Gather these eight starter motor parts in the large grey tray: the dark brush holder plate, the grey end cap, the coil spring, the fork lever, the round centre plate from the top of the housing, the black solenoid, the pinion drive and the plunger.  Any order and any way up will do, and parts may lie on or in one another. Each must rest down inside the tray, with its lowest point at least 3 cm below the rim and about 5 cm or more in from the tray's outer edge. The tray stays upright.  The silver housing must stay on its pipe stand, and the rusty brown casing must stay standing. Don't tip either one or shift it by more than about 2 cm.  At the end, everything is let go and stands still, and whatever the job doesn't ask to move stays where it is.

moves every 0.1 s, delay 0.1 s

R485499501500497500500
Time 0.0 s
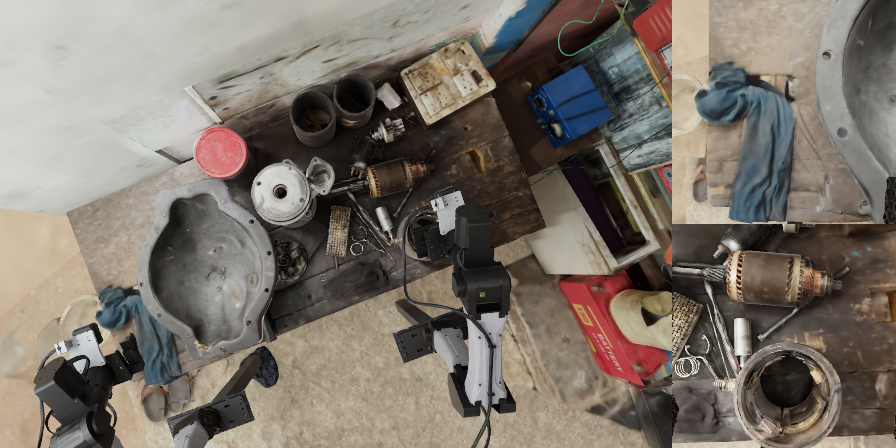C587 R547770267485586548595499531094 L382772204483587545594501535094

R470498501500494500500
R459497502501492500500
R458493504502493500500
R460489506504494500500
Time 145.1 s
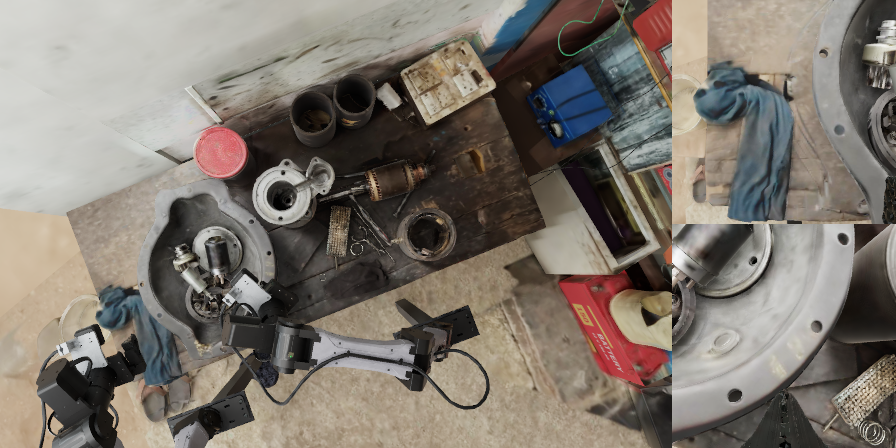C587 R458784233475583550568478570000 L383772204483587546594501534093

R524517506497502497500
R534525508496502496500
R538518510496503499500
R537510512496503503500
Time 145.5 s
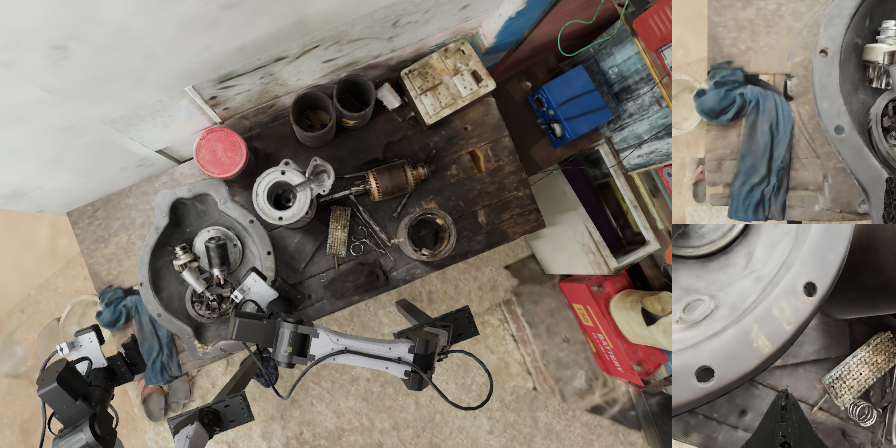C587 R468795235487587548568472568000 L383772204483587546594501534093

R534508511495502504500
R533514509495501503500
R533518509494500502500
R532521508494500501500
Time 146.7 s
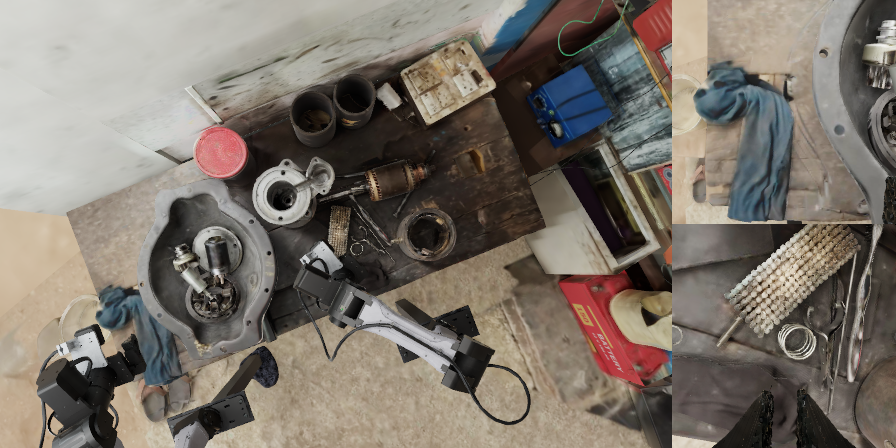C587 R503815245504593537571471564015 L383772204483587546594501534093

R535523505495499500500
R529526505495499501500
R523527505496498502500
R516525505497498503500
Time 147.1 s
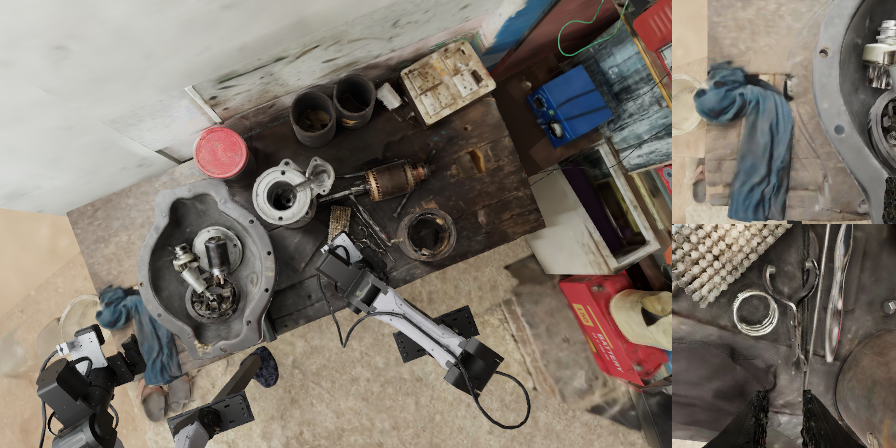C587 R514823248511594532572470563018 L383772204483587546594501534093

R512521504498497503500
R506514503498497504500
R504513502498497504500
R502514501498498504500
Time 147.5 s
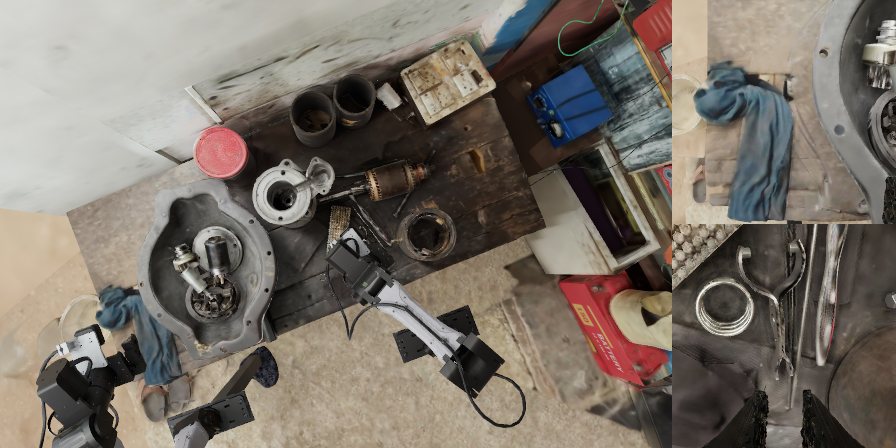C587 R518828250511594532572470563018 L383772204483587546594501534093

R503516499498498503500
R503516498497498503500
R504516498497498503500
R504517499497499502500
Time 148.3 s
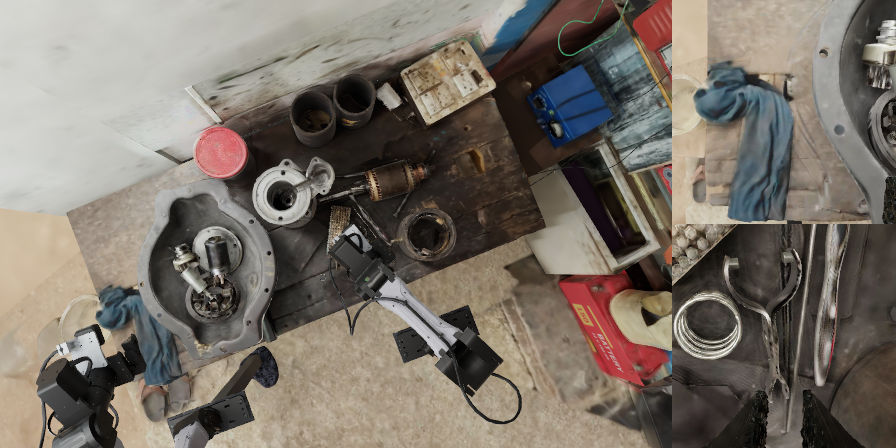C587 R519833252510594533572470563018 L383772204483587546594501534093

R503510494497498502500
R503509494497498502500
R503509494496499502500
R503508494496499502500
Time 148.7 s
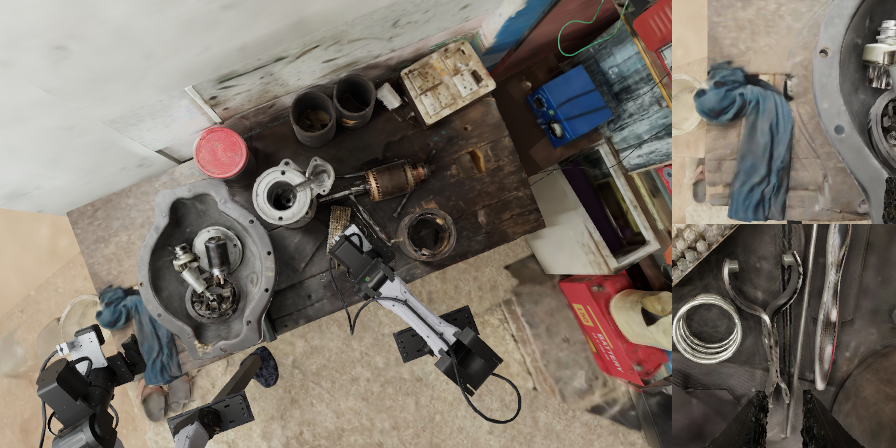C587 R518833252510594533572470563018 L383772204483587546594501534093

R503508494496499502500
R503508494496499502500
R503508494496499502500
R503508494497499502500
R502507495497499501500
R501503497
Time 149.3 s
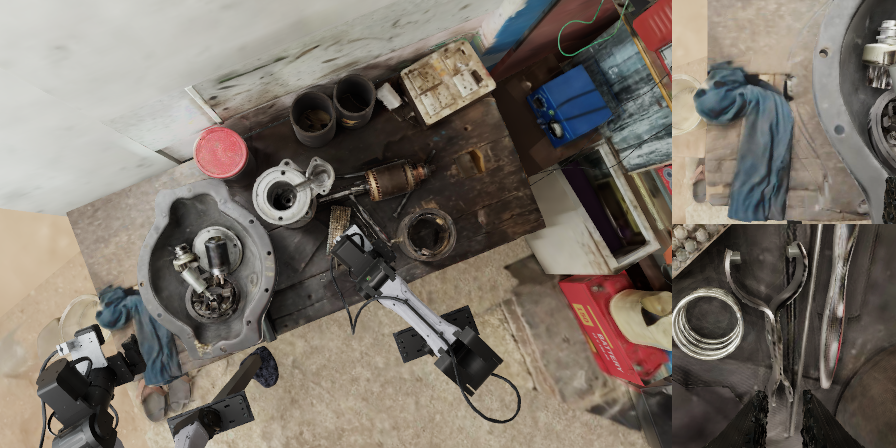C587 R519835251510595530572472564018 L383772204483587546594501534093

hold
hold
hold
R498508502495498496500
R497516505490496491500
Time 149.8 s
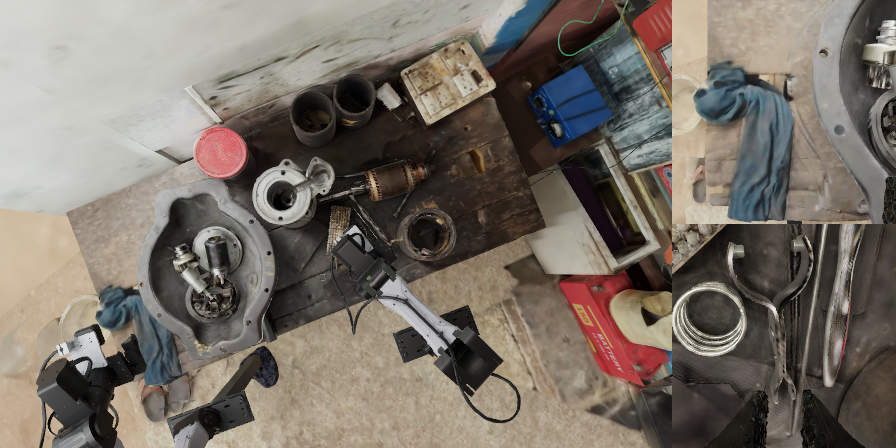C587 R519836251510595529571473565018 L383772204483587546594501534093

R497520506491497492500
R497515506495498497500
R499507503
R498506504
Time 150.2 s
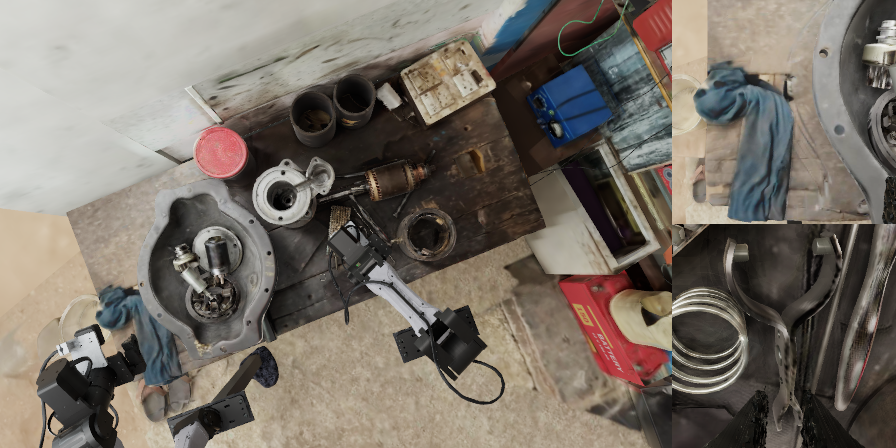C587 R519842252516596522568473568018 L383772204483587546594501534093

R499509503
R501512501
R503511499
R503511499
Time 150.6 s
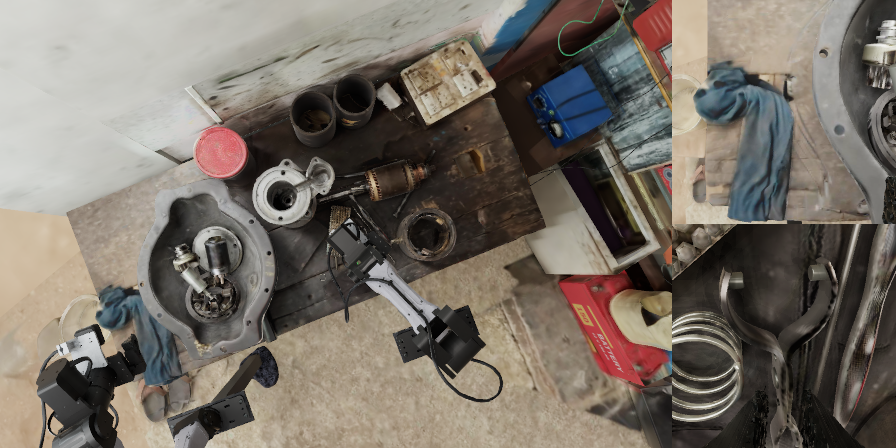C587 R519844254515596523568473568018 L383772204483587546594501534093

R503511500
R503510499
R503509498
R502507498
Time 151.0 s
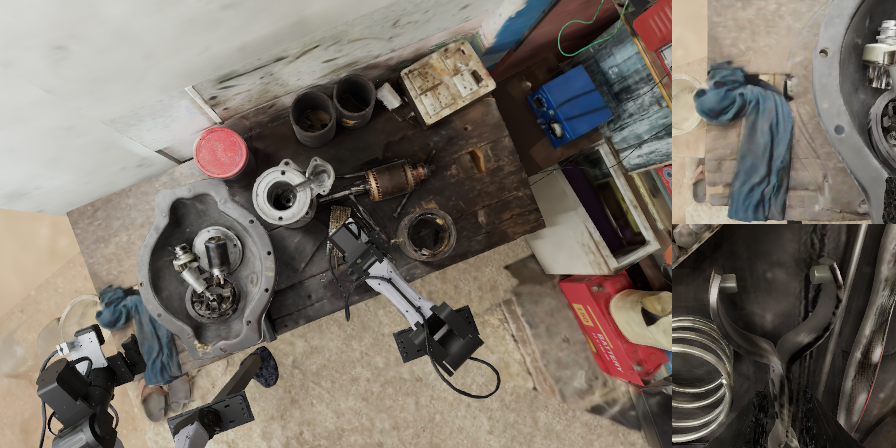C587 R519846254515596523568473568018 L383772204483587546594501534093

R502506498
R502505497
R503505497
R503505496
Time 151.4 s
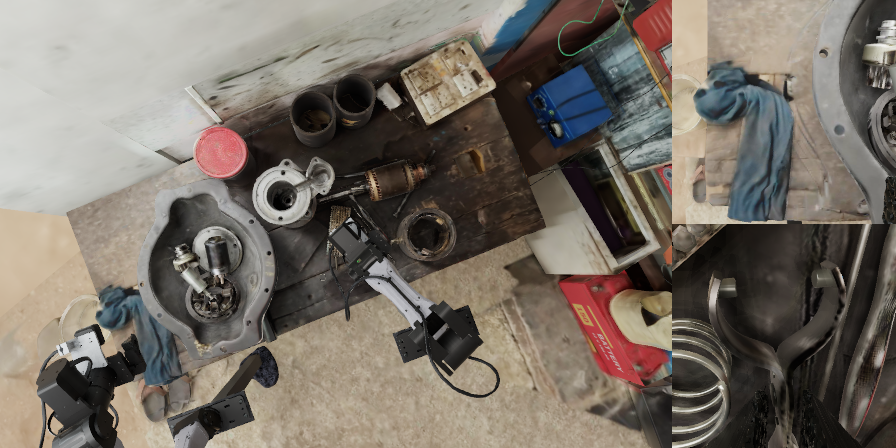C587 R519846254514596523568473568018 L383772204483587546594501534093

R503504496
R503504496
R503504496
R503504496
R503504496
R503504496
R503504496
R502504497
R502503498
R501502499
hold
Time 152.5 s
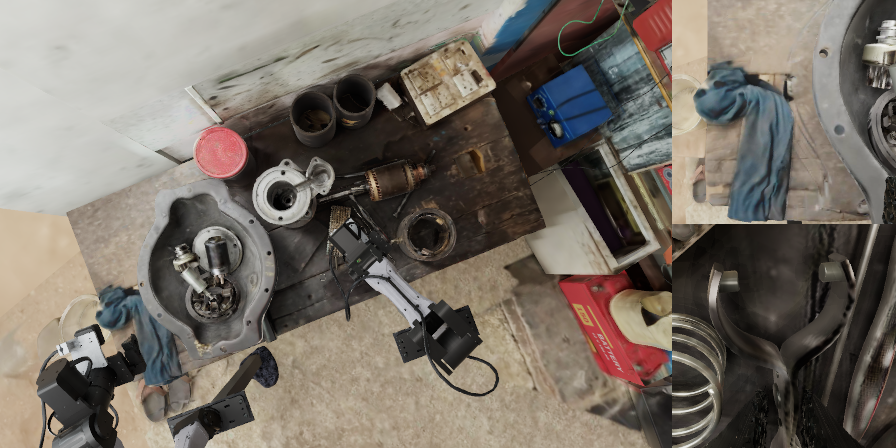C587 R519847254515596522568474569018 L383772204483587546594501534093

hold
hold
R500500500500500500483
R500500500500500500483
R500500500500500500495
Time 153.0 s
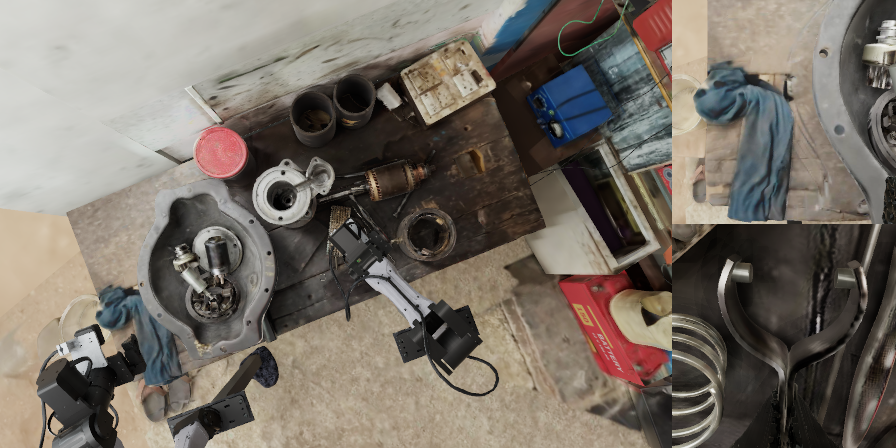C587 R519847254515596522568474569005 L383772204483587546594501534093

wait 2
R501488500502500500496
R502477500504500501496
R502456500505499502496
R501435501505499503496
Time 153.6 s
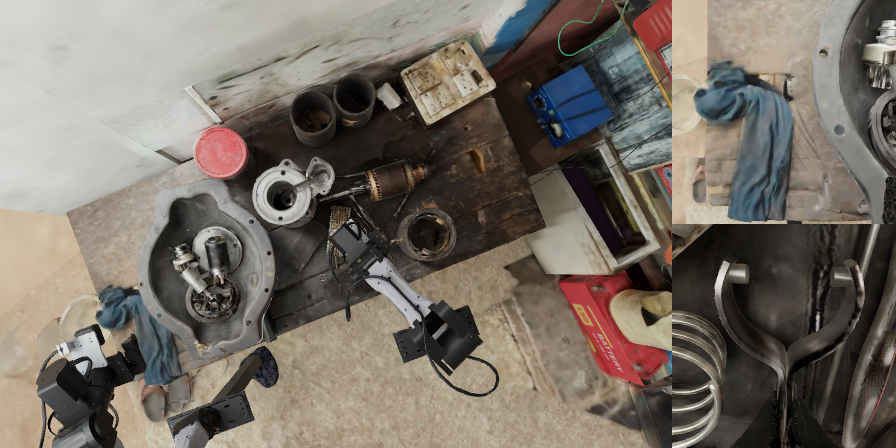C587 R520843253514596523568474569005 L383772204483587546594501534093

R486425498506497506496
R471426495507496508496
R462435485505496508496
R458441478504496508496
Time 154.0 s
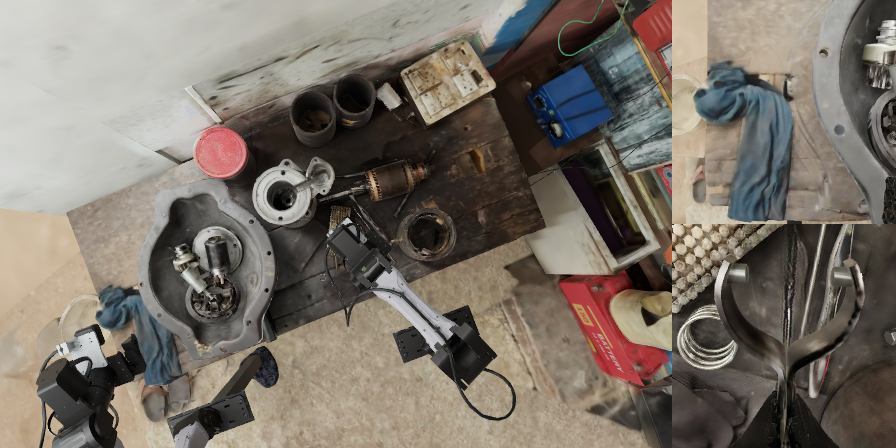C587 R510824252505595529566475571005 L383772204483587546594501534093

R456442479504498510496
R455443480504499511496
R453445481504499510496
R452449481503499509496
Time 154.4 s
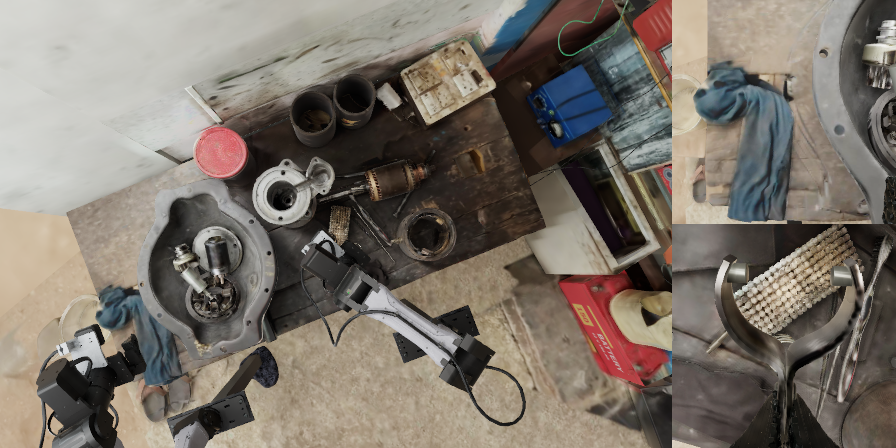C587 R494808247493594534564478574005 L383772204483587546594501534093

R450454482502499508496
R451456483502499508496
R455461485502499507496
R461465486502499507496
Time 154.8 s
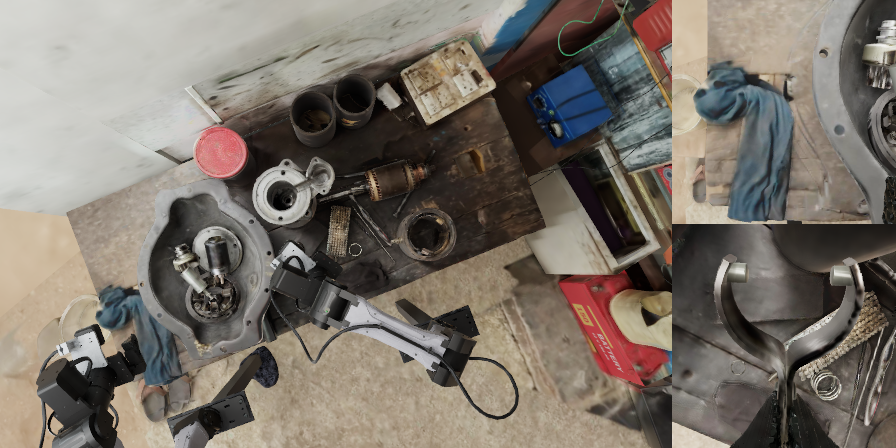C587 R478797243484593534562482577005 L383772204483587546594501534093

R468471488502500505496
R479477491502501504496
R482479492503501504496
R485480493503501504496
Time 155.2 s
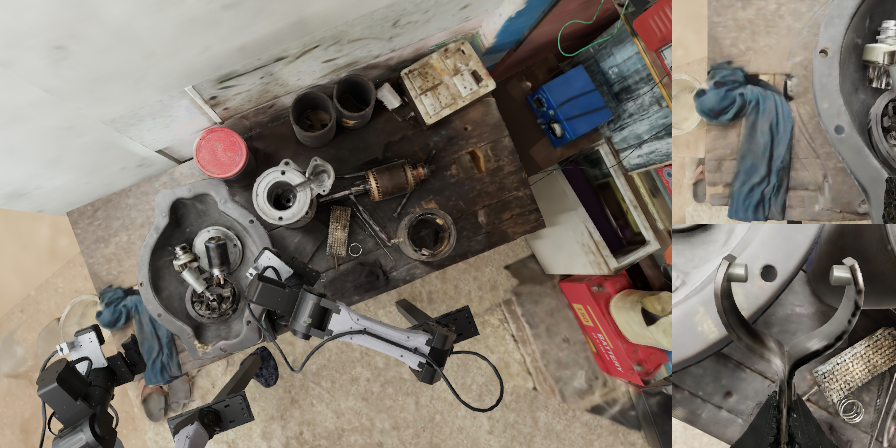C587 R469792240480592534561484578005 L383772204483587546594501534093

R483479494503500505496
R484480495504500505496
R487482496504501504496
R488483496504501504496
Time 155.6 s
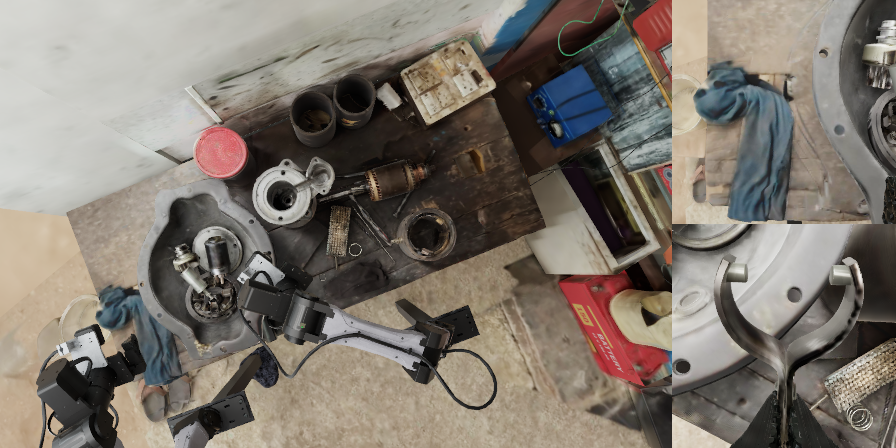C587 R465790238477591534560485579005 L383772204483587546594501534093

R489484497504501504496
R490484498504501504496
R490483498504501504496
R490483498504501504496
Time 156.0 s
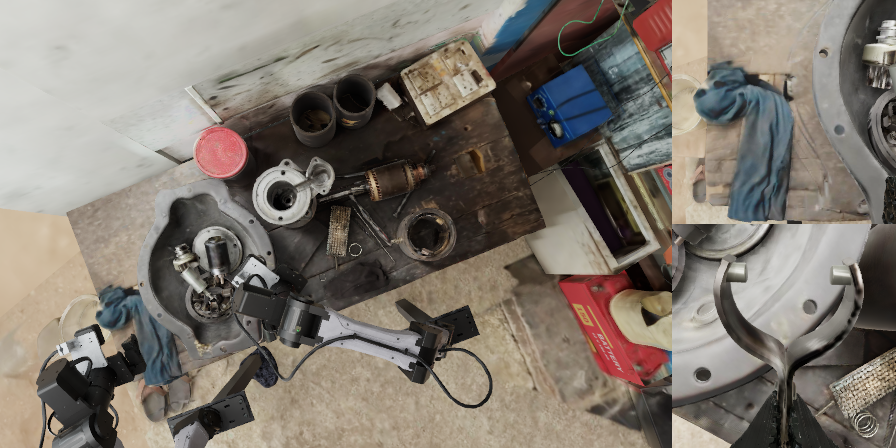C587 R462789237475591534559486580005 L383772204483587546594501534093

R493485498504502503496
R496486499503502503496
R497487500503502503496
R498487500503502503496
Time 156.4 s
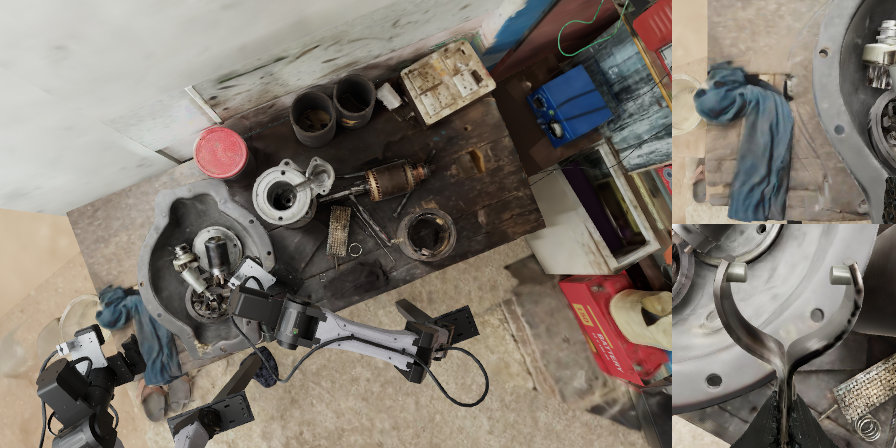C587 R461788237475591534559486580005 L383772204483587546594501534093

R497487500503502503496
R497487500503502503496
R497487500503502503496
R497488500503502503496
R497488500504502503496
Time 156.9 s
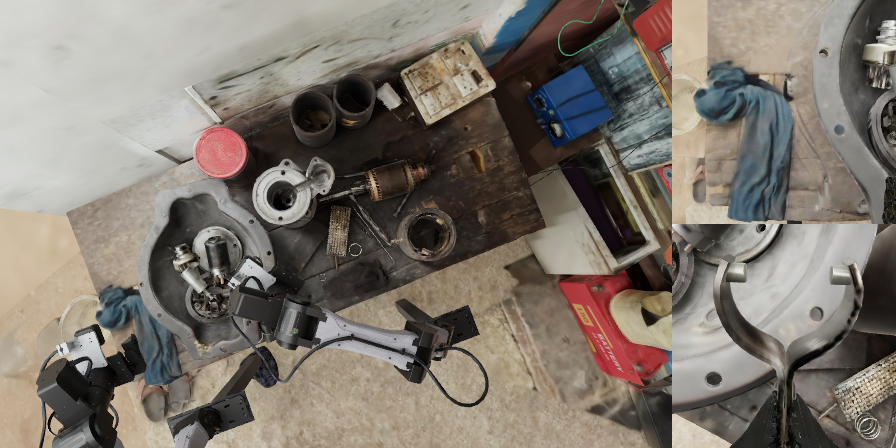C587 R461788237476591534559486580005 L383772204483587546594501534093

R496488500504502503496
R497488501504502503496
R497488500503502503496
R496488500503502503496
R497488500503502503496
R496488500503502504496
R497487500503502504496
R497487500503502504496
R497487500504502504496
R497487500504502504496
R497487500504502504496
R497487500504501504496
R497487500503501503496
R497488500503501504496
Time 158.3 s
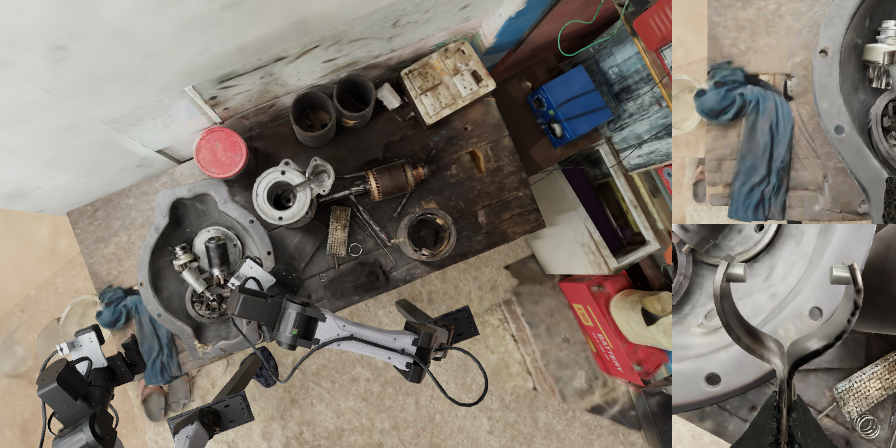C587 R461788237476591535559485579005 L383772204483587546594501534093

R497488501503501504496
R497489501503502503496
R497489501503501503496
R483489497501500505496
R468489493500498507496
R456490490498496508496
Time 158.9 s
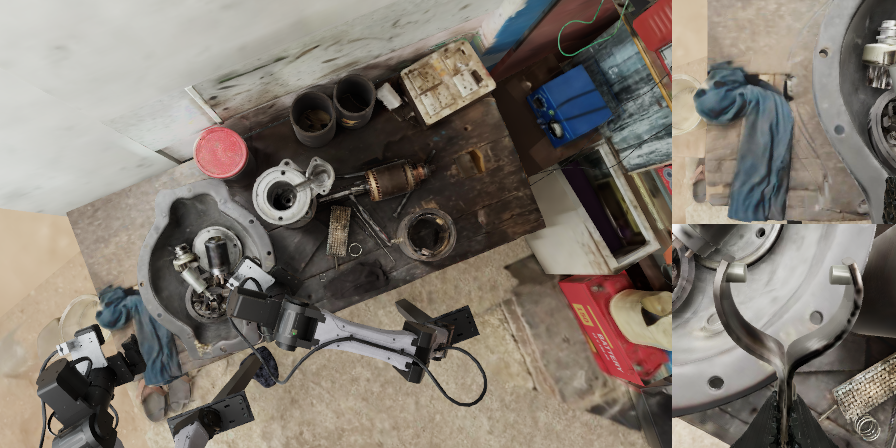C587 R455786237472589535559487580005 L383772204483587546594501534093

R455502487496495507496
R459512486494495505496
R463516486494495505496
R463519487494496505496
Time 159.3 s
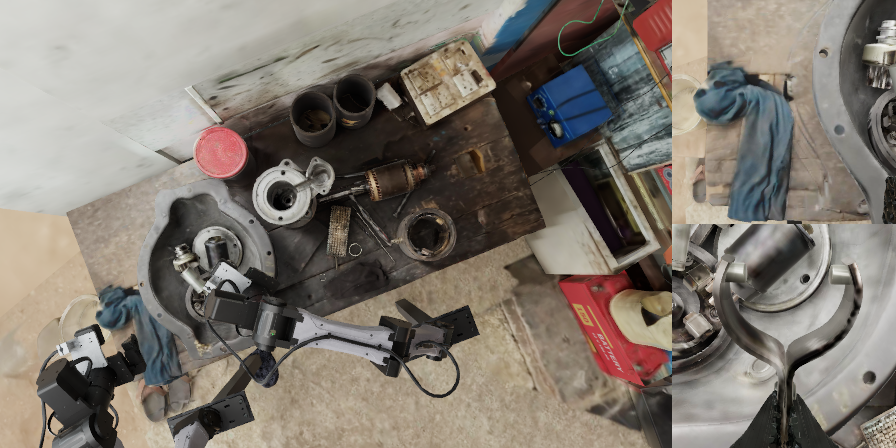C587 R444792234470591530556491583005 L383772204483587546594501534093

R463522489495495505496
R462523490495495506496
R463526491495495505496
R464528491495495505496
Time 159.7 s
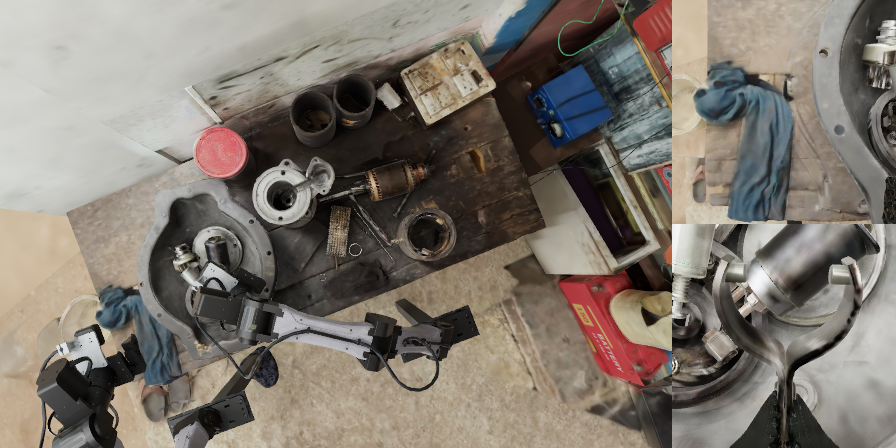C587 R438802233471592525553494584005 L383772204483587546594501534093

R466529491496494504496
R472526492496495504496
R478522493497495504496
R483511494498496505496
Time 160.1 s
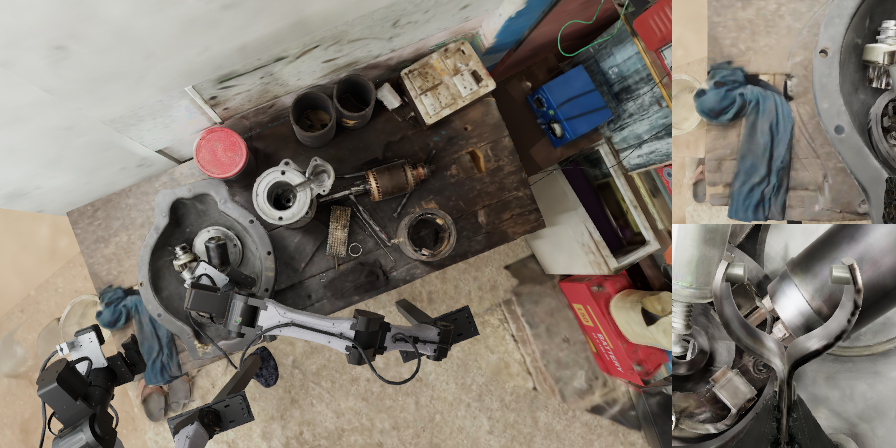C587 R432813232472594521552497586005 L383772204483587546594501534093

R488506495498496504496
R490501495499497504517
R491499495499497503517
R492500496499497503513
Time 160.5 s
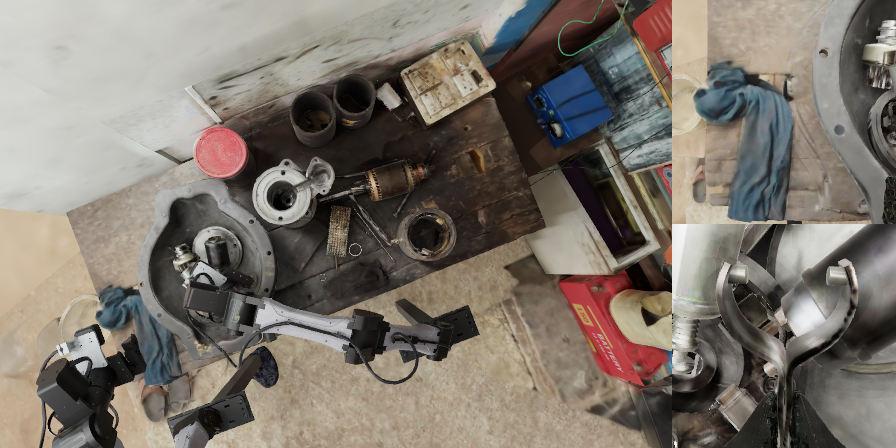C587 R431814232470593520551498586021 L383772204483587546594501534093

R493500495499498502500
R494500495499498502500
R494500496499498502500
R499481493500497503500
R505462491500496504500
R522450493500494504500
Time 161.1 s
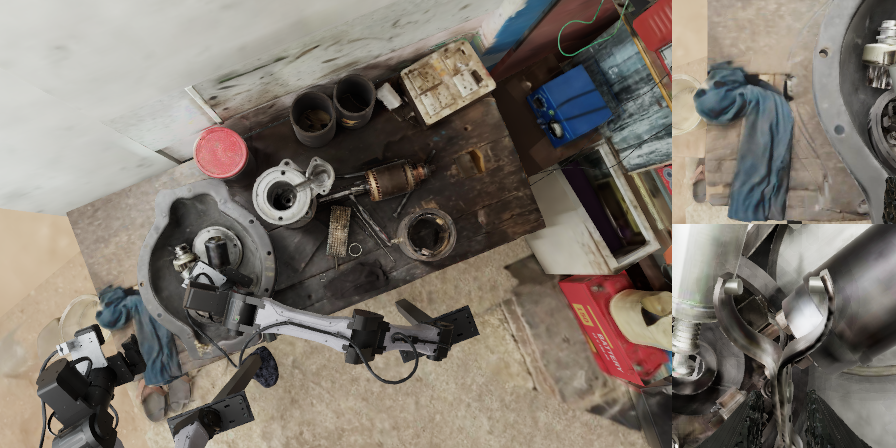C587 R431813232470593520550498586021 L383772204483587546594501534093

R538441495500492504500
R549444497499491502500
R550447501499492502500
R547458505499493502500
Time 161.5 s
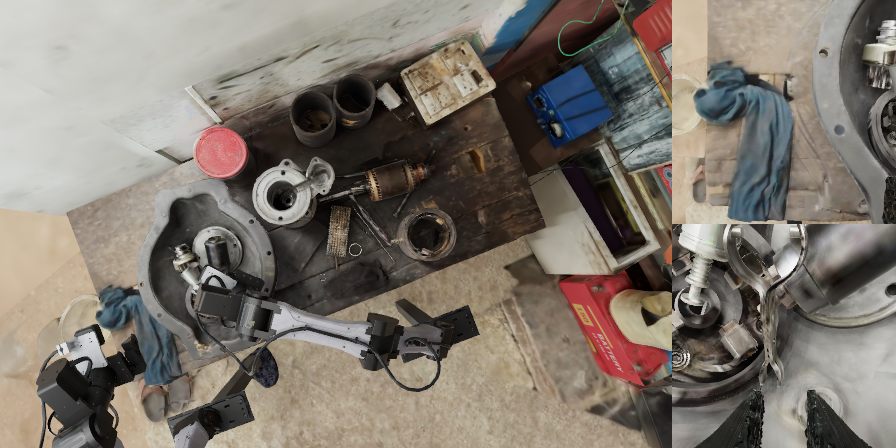C587 R442800231468593519545498589021 L383772204483587546594501534093

R549476505498492499500
R550486503498491498500
R548487503498491499500
R544491504499491501508
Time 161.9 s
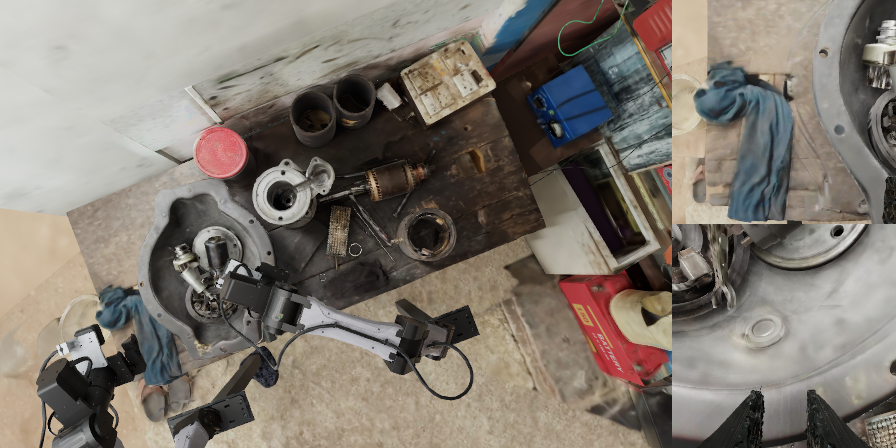C587 R457798235472595515541497591021 L383772204483587546594501534093

R540495505499491502508
R538500506500491503500
R534503508501491504509
R532505509502492504509
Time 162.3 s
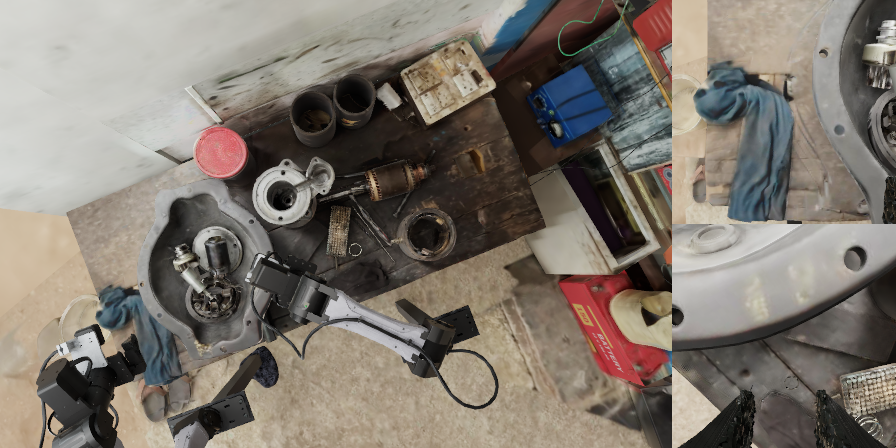C587 R473802237477597512536497593033 L383772204483587546594501534093

R529504509503492504505
R528506510503492504510
R528508511502491504509
R528510512502491504500
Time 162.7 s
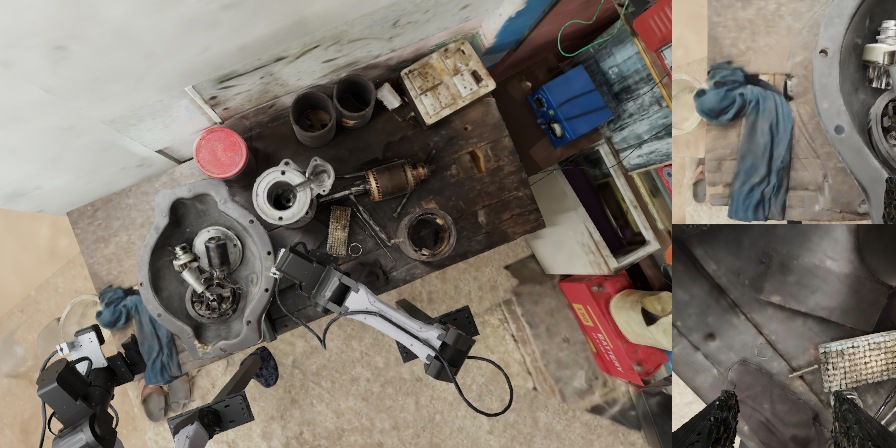C587 R485809241480597511532495595046 L383772204483587546594501534093

R528510512502491504506
R527509512502491504506
R527508512501491504500
R526511512501491504500
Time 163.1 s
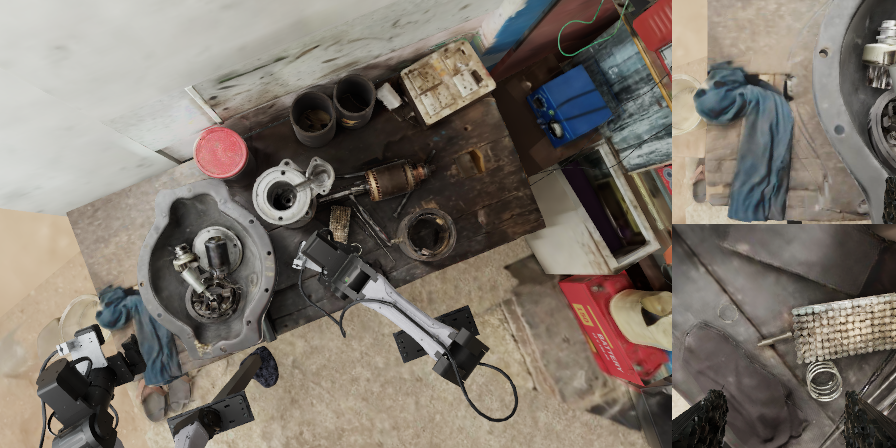C587 R497816245483598510528495596052 L383772204483587546594501534093

R526514511501491504500
R524516510501490503500
R513507506502491504500
R505507505503492505500
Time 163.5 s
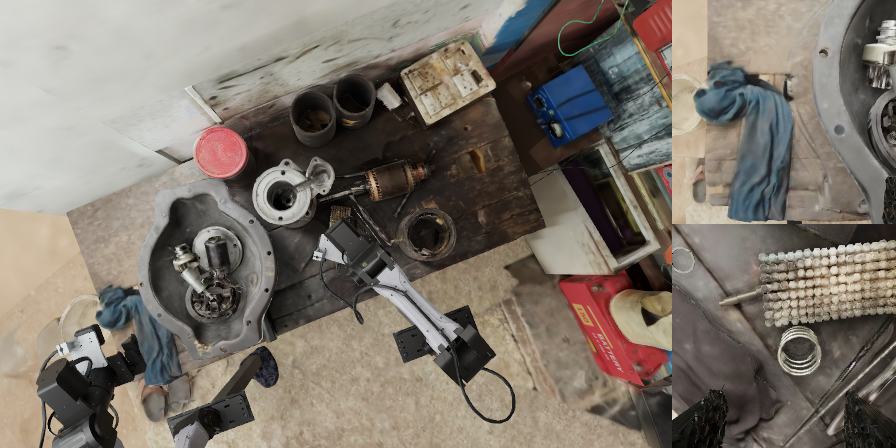C587 R507825249486599507522496597052 L383772204483587546594501534093

R501509504502493506500
R503512503501495505500
R501508504501496505500
R498507503501497505500
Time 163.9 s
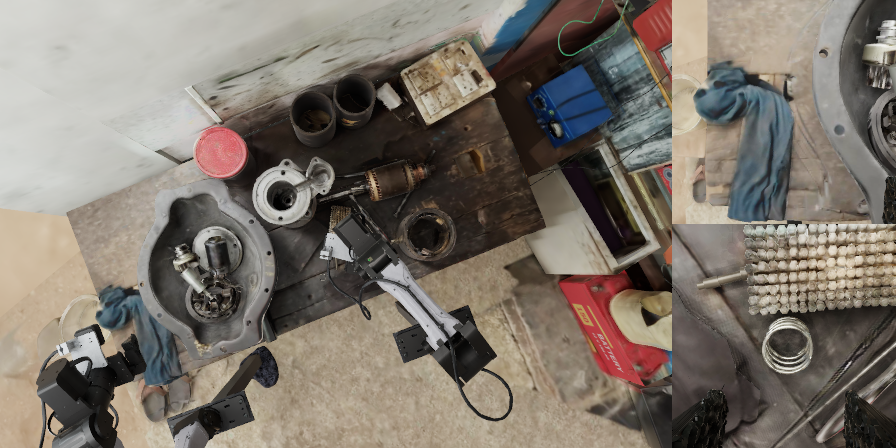C587 R510829250485599507519495598052 L383772204483587546594501534093

R496507501501497505500
R497508500500498504500
R497508500500498504500
R497508500499498504500
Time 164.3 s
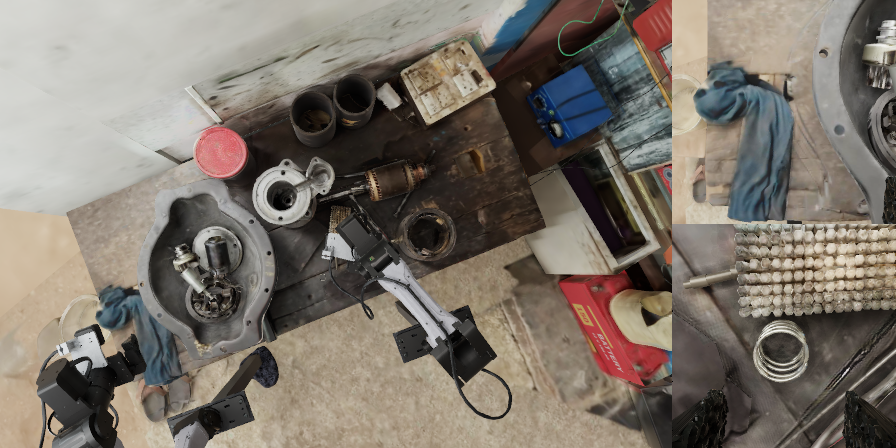C587 R510832251484598509518494598052 L383772204483587546594501534093

R497509500499498503500
R497509499498498503500
R497508499498499503500
R498505498498499503500
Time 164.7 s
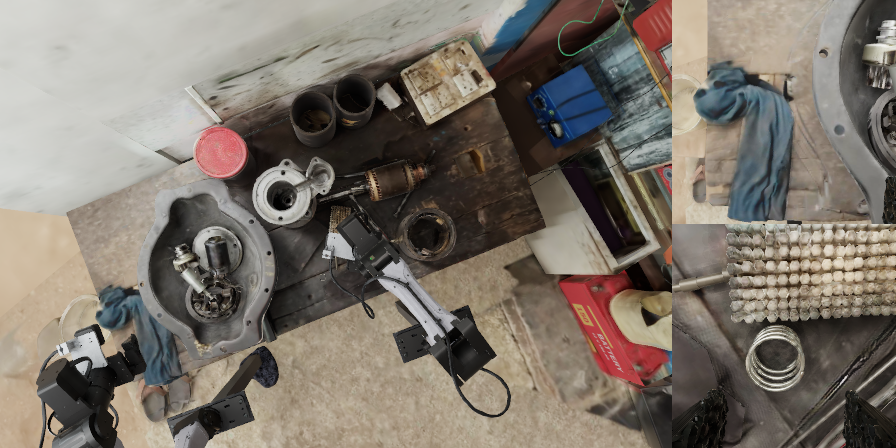C587 R510834252483598509517494598052 L383772204483587546594501534093

R498503497498499502500
R497502497498499502500
R498502497498499502500
R498502497498499502500
R498502497498499502500
R498502496498499502500
R498502496498499502500
R498502497498499502500
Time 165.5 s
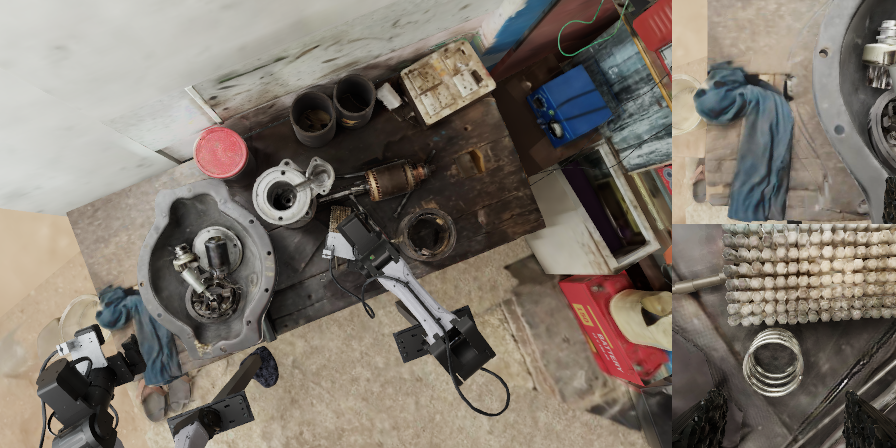C587 R509834252483598509517494598052 L383772204483587546594501534093

R498501497
R498501497
R499501497
R499501497
R499501497
R499501497
R499501497
R499500498
hold
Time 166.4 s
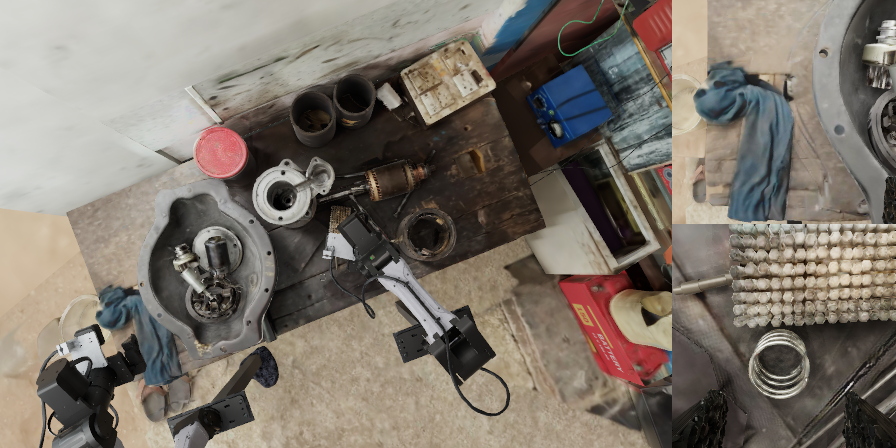C587 R509835251482598508517495598052 L383772204483587546594501534093

hold
hold
hold
R497504501501499500500
R495508502503498499500
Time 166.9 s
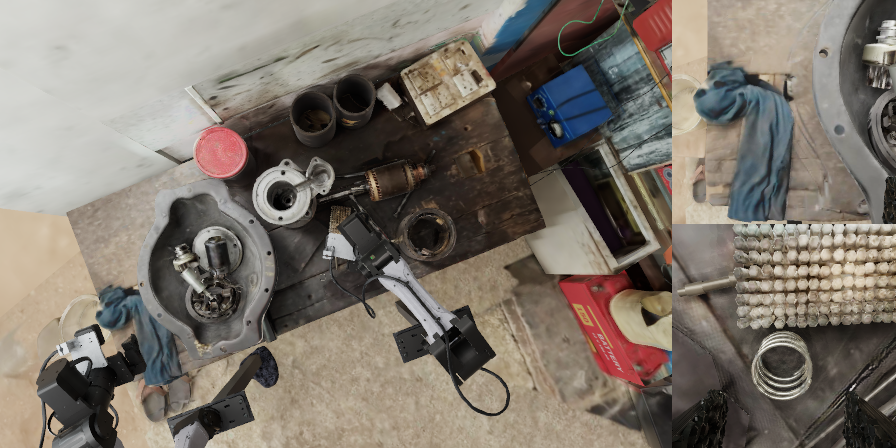C587 R509835251481598508517496599052 L383772204483587546594501534093

R496516501502498499500
R498523500
R499525501
R498524502
